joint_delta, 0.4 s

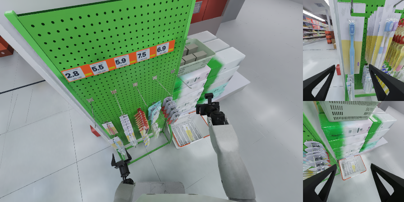R joints 5 -10 0 99 1 -41 1, 605 -297 946, 80 -9 -59, 2 -98 17, 89. L joints -18 3 -6 -54 0 -55 -30, 355 288 695, 92 39 2, 39 -92 -1, 89. Torso joints -139. Base. Camera 161 60 1642, 56 0 -83, 0 -100 0

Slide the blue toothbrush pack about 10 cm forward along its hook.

R500500500500500498501499 L491503487492500500486501 B500500500
